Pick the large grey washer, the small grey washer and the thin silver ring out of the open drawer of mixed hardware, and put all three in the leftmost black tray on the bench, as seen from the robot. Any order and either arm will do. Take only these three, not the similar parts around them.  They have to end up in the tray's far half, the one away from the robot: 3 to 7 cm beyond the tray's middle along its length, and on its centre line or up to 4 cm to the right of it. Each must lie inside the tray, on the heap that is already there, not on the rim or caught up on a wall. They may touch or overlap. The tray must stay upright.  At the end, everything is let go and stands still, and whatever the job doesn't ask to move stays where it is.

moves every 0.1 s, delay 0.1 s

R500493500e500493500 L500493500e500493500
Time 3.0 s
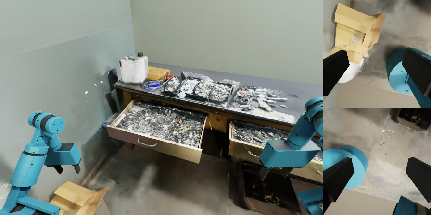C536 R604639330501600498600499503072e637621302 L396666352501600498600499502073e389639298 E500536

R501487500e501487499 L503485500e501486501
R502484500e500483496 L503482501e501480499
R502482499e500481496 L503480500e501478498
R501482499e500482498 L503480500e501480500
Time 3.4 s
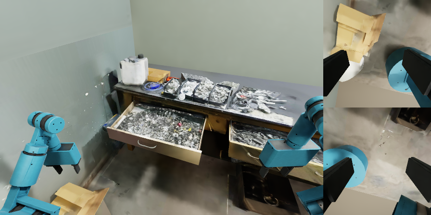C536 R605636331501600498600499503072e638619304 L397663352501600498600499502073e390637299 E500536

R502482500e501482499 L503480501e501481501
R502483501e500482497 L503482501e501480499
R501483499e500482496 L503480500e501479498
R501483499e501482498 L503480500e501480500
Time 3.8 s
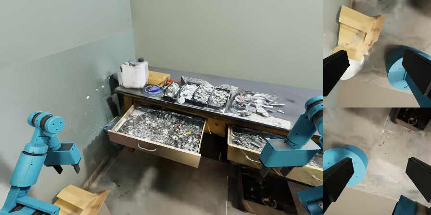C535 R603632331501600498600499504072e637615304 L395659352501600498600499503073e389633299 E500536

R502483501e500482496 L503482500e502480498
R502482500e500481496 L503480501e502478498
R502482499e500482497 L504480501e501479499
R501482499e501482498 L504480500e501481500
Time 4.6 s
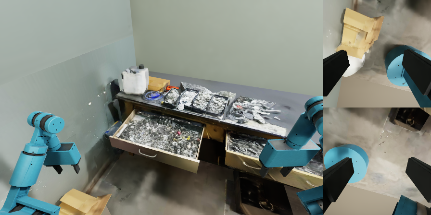C535 R603636332501600498600499505072e637619305 L394662350501600498600499504073e389637297 E500536

R501483499e501483499 L503481500e501481501
R502483500e500483496 L503481501e501480499
R502482500e500481496 L503480500e501478498
R502482499e501482498 L503480500e501480500
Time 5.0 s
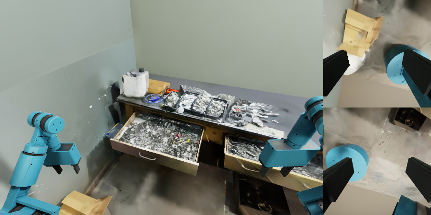C536 R602636330501600499600499504072e636619303 L393663349501600498600499504073e387638295 E500536

R501483499e501482499 L503481501e501481501
R501488501e500487497 L503486501e501485499
R502493500e500493496 L503491500e501490499
R502499500e500498496 L503497501e502495498
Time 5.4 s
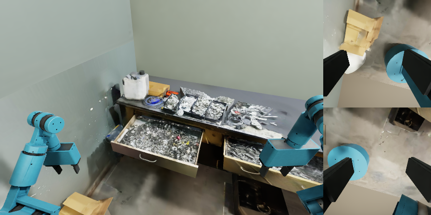C536 R606637328500600498600500505072e640620302 L397665347501600498600499504073e391639294 E500536

Re500499495 L504498501e502496498
Re500499495 L504498500e501496498
Re500499495 L503498500e501496497
L503498500
L502499500
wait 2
B505500494
B510500489
B515499485
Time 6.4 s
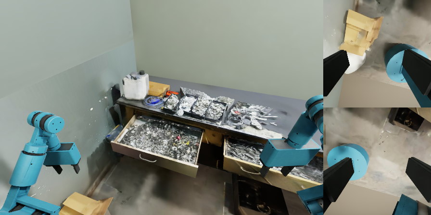C536 R606637328501600498600499504072e640620302 L398664348501600498600499503073e391639295 E500536

B518499483
B519499482
B519498482
B519498482
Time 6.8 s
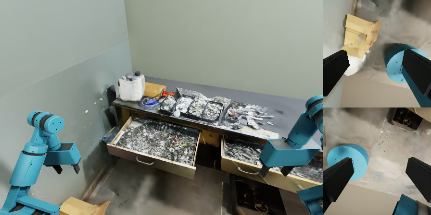C536 R602635329501600498600499503072e635618302 L394663351501600498600499502073e387637298 E500536

B519498482
B519498482
B519498482
B519498482
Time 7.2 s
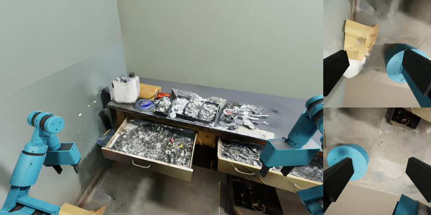C535 R600633335501600498600499505072e634616308 L392660354501600498600499503073e386634300 E500536

B519498481
B519498481
B519497482
B519497482
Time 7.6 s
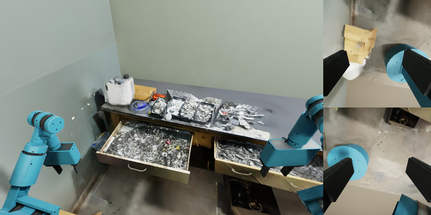C536 R605635331501600498600499503072e638618304 L397662353501600498600499502073e390636300 E500536

B519497482
B519498482
B519498482
B519498482
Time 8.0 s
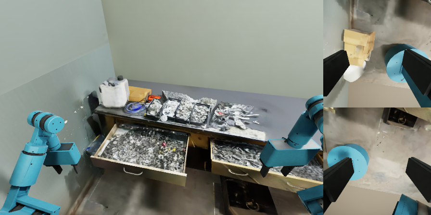C536 R604635331501600498600499504072e638618304 L396662350501600498600499503073e389636297 E500536

B519498482
B519498482
B519498482
B519498482
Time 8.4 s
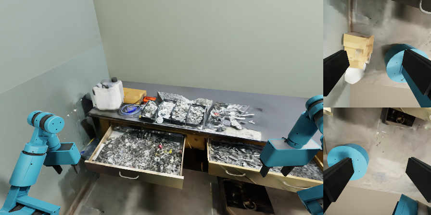C535 R603635331501600498600499503072e636618304 L395662353501600498600499502073e388636299 E500536

B519498481
B520498482
B520498481
B520498482
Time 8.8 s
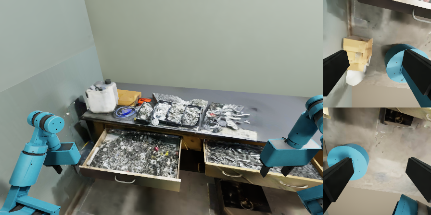C535 R606635327501600498600499504072e640618300 L398662348501600498600499502073e391637295 E500536

B519498482
B519498482
B519498482
B519498482
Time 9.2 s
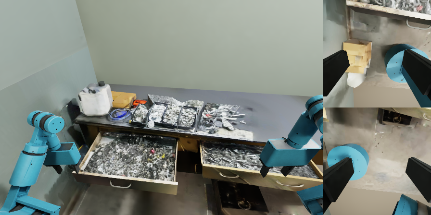C535 R604631334501600498600499504072e637614307 L395659353501600498600499503073e389633300 E500536

B519498482
B519497481
B519497481
B519497481
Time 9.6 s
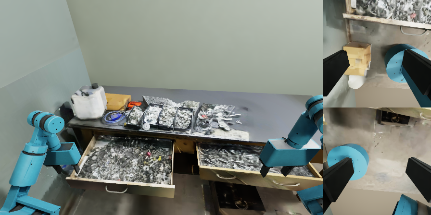C536 R605635329501600498600499503072e638618302 L396662350501600498600499502073e389636297 E500536

B520498482
B520498482
B520498482
B519498482
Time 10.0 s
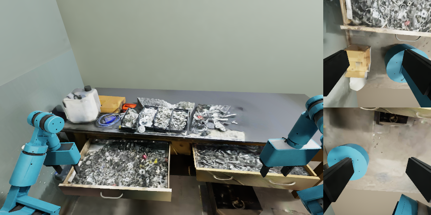C535 R606633330501600498600499504072e640616303 L398660350501600498600499503073e392635297 E500536

B519498482
B519498482
B519498482
B519498482
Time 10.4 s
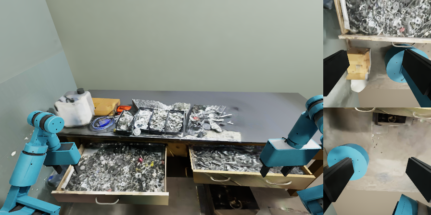C535 R604632333501600498600499503072e637615306 L396659354501600498600499502073e389634301 E500536

B519498482
B519498481
B520498482
B520498482
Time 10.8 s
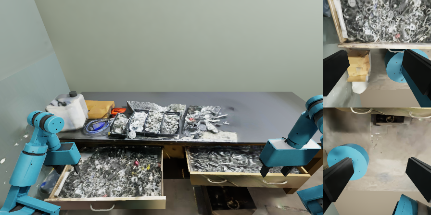C536 R604634329501600498600499503072e637617302 L395661352501600498600499501073e388635298 E500536

B520498482
B520498482
B519498481
B519498481
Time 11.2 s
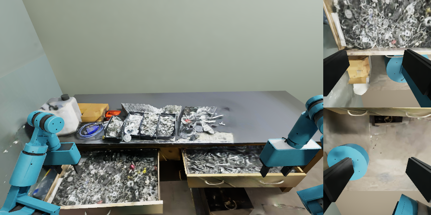C535 R604628331501600498600499504072e637611304 L395655351501600498600499503073e389629298 E500536

B519498481
B519498482
B519498482
B519498482
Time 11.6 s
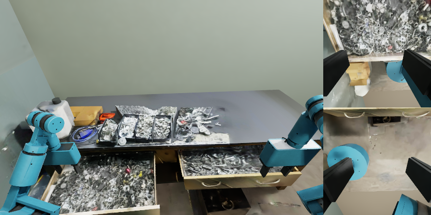C535 R603631332501600498600499503072e636614305 L395658355501600498600499501073e387632302 E500536

B520498482
B520499482
B520499482
B520499482
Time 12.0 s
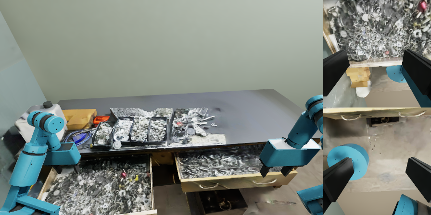C536 R602636327501600498600499503072e635619299 L394663349501600498600499502073e387637296 E500536

B519498482
B519498482
B514498487
B509499492
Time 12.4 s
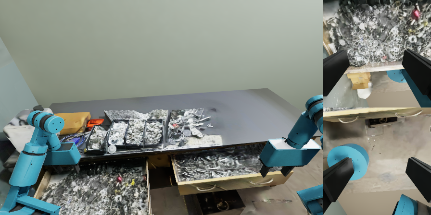C536 R604635331501600498600499503072e638618304 L396662352501600498600499502073e389636299 E500536

B505499495
hold
hold
hold
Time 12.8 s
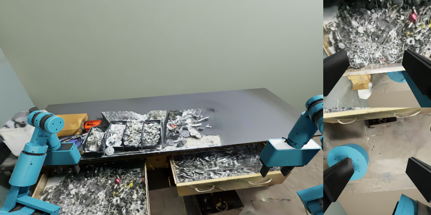C535 R603634332501600498600499504072e637617306 L395662352501600498600499503073e389636298 E500536

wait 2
L499507501501498500494
L499514500502495500494
L497530499503491500482
L496543499505487500484
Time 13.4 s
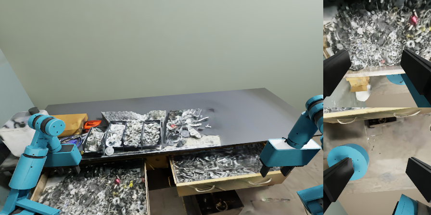C535 R603634332501600498600499504072e637617306 L395666352502600501600498508064e389639295 E500536

L495553497506484500475
L495558497506483500480
L493558491506484500481
L491556487506484499487
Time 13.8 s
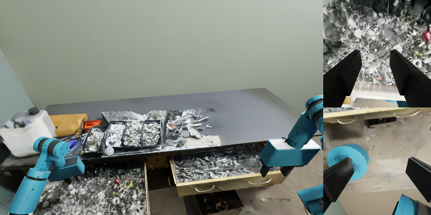C535 R603634332501600498600499504072e637617306 L392687353500599512595497531035e390648278 E500536

L489553481505485499494
L488550476504486500500
L492542482503491500500
L496535490501495500500
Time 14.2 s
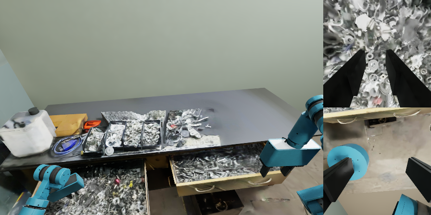C535 R603634332501600498600499504072e637617306 L388709346497598520587493549027e393655260 E500536

L498524496
L500516498
L500507499
hold
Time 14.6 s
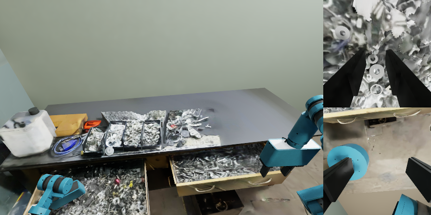C535 R603634332501600498600499504072e637617306 L387718345496598520585492552026e394657255 E500536

hold
hold
L499504500
L499509499
L499510498
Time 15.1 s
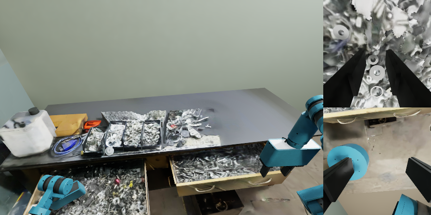C535 R603634332501600498600499504072e637617306 L387719345496598521585492552026e394657255 E500536

L499509498
L499506499
L499504499
L499503500
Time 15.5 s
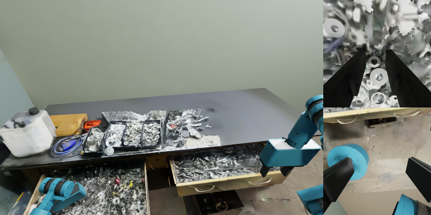C535 R603634332501600498600499504072e637617306 L387723344496598520585492552026e394657254 E500536

L500503500
L500502500
L500502500
L500501500500500500495
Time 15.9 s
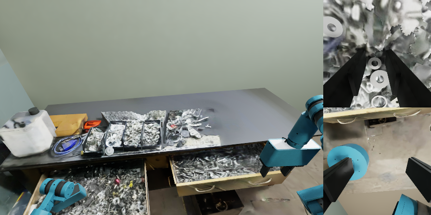C535 R603634332501600498600499504072e637617306 L387724344496598520585492552026e394657253 E500536

L500500500500500500495
L501500499500501500495
L500498499500500500495
L501499500500500500495
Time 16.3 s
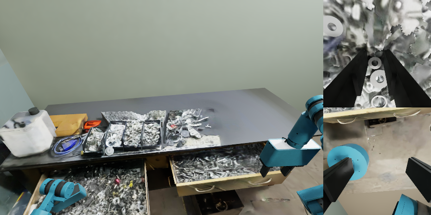C535 R603634332501600498600499504072e637617306 L387724344496598521585492552021e394657253 E500536

L501500500500500500495
L500500500500500500495
L500500500500500500495
L500499500500500500495
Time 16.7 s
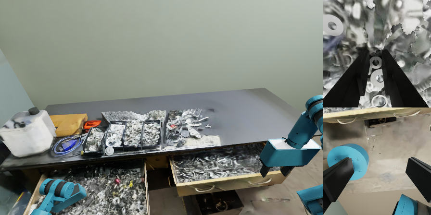C535 R603634332501600498600499504072e637617306 L387724344496598521585492552016e394657253 E500536

L500499500500500500495
L500500500500500500509
L500497500
L499495500
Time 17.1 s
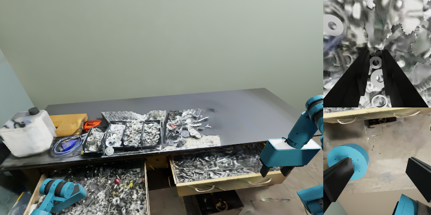C535 R603634332501600498600499504072e637617306 L387724344496598520585492552016e394657253 E500536

L499490499
L500486498
L500491500
L500497500
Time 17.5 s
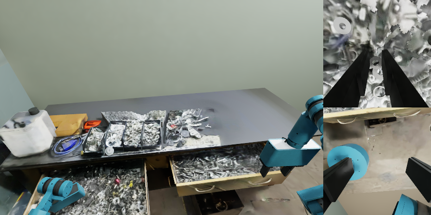C535 R603634332501600498600499504072e637617306 L387720343496598520585492553016e394657253 E500536

hold
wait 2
L501493503500501500500
L503485505
L506470510500503500500
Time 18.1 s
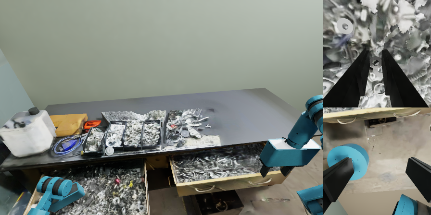C535 R603634332501600498600499504072e637617306 L387718343496598519585493552016e394657255 E500536

L509457514500505501500
L510448519501506501500
L511444521500506501500
L512443523500507501500
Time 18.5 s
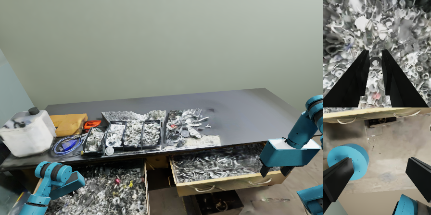C535 R603634332501600498600499504072e637617306 L390700349496598519589495546016e394654265 E500536

L513443523501507501500
L514444523501507501500
L514444524500507501500
L513443524500507501500e511472548
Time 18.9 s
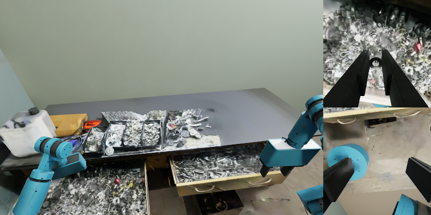C535 R603634332501600498600499504072e637617306 L395677358497598518593496537016e395647283 E500536

L514443524500507501500e512469546
L515451529500507501500
L514458533500508501500
L514474543500507501500
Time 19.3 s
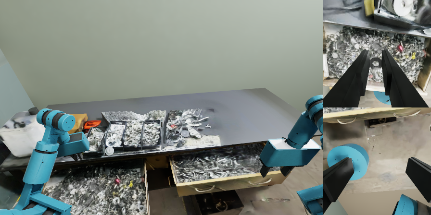C535 R603634332501600498600499504072e637617306 L401656369497598518596498527016e399634302 E500536

L515488552500507501500
L514495554499507501500
L513497554499506501500
L511497545500505501500
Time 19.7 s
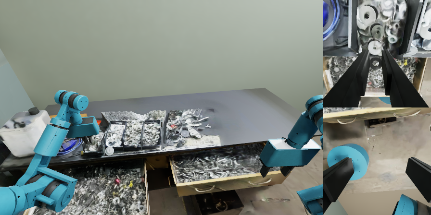C535 R603634332501600498600499504072e637617306 L407651390498598517599499516016e399619315 E500536

L509498536500505501500
L506498525500503501500
L504498516500502501500
L502500507
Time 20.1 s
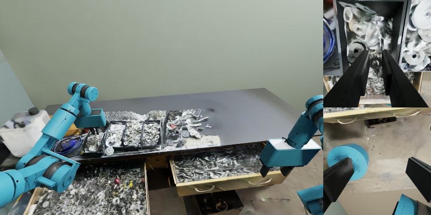C535 R603634332501600498600499504072e637617306 L410651404498599517599501510016e401608323 E500536

Le496496502
hold
hold
hold
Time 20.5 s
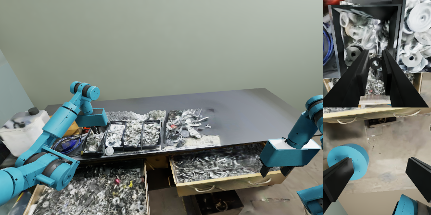C535 R603634332501600498600499504072e637617306 L411651405498599517600501509016e400606324 E500536

hold
L500499507
L500499515500501499500
L500500522
L500503526499501500500
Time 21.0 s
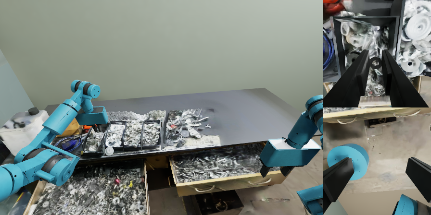C535 R603634332501600498600499504072e637617306 L411651409499598517600500508016e401601326 E500536

L500510521
L500516514
L500518508
L500517504
